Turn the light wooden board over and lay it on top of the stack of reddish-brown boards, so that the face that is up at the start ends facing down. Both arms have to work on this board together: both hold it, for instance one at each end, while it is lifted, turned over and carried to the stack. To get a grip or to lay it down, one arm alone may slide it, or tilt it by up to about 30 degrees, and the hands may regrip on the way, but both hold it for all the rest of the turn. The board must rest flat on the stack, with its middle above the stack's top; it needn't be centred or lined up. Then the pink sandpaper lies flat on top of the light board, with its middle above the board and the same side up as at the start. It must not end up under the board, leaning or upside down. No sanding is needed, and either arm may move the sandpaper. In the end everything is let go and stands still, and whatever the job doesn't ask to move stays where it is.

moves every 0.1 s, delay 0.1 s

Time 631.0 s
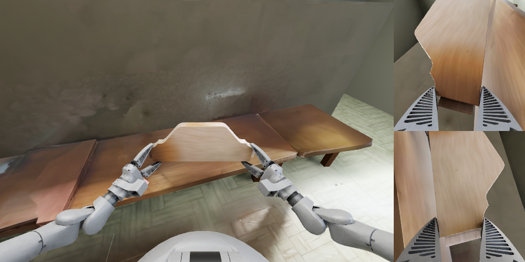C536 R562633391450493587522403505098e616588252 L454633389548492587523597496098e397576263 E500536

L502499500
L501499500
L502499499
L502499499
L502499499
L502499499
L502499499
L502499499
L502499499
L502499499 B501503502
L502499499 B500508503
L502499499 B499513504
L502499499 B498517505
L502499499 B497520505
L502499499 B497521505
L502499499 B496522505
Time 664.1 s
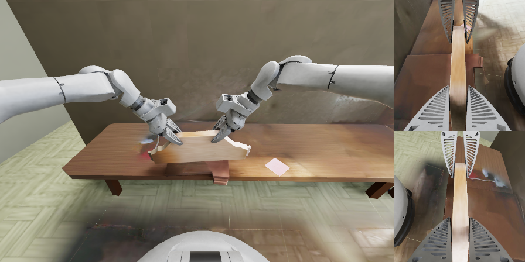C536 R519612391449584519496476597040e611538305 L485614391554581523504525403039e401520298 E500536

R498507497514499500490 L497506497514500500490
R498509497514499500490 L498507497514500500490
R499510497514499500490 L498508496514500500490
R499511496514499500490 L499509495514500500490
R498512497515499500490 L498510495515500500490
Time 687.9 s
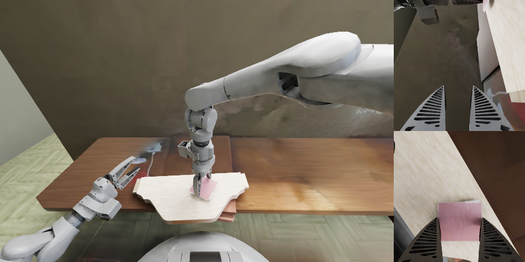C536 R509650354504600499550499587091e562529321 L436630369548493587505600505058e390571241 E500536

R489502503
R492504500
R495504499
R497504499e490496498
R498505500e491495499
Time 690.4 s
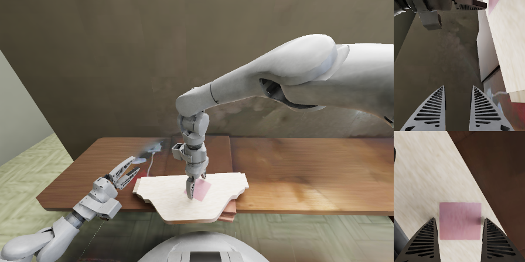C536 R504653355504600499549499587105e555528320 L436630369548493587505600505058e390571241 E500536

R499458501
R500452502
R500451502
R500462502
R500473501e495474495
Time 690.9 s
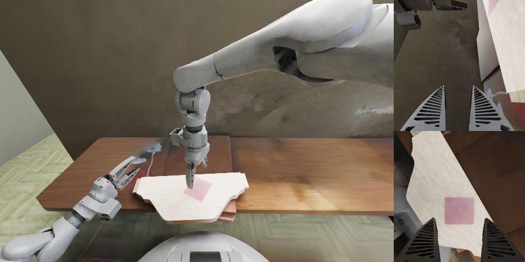C536 R504634355504600499549499587105e557516319 L436630369548493587505600505058e390571241 E500536

R499486499e495482496
R498492503
R498497500
R499498500
hold
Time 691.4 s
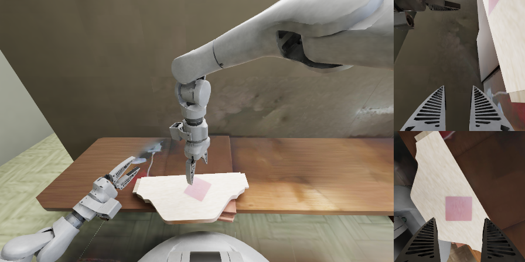C536 R504629355504600499549499587105e556510318 L436630369548493587505600505058e390571241 E500536

hold
hold
hold
hold
hold
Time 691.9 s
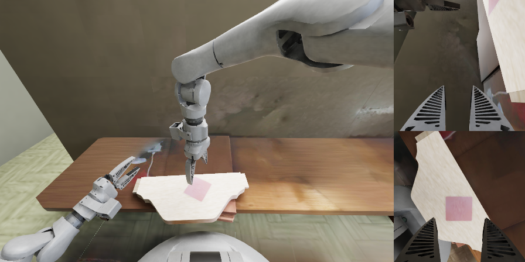C536 R504629355504600499549499587105e556510318 L436630369548493587505600505058e390571241 E500536

hold
hold
hold
hold
hold
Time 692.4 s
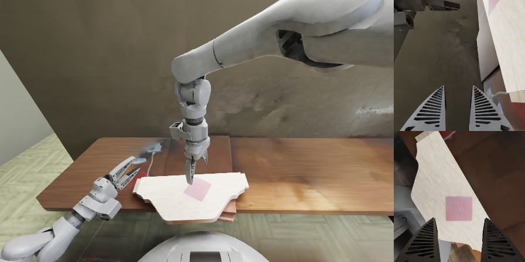C536 R504629355504600499549499587105e556510318 L436630369548493587505600505058e390571241 E500536

done
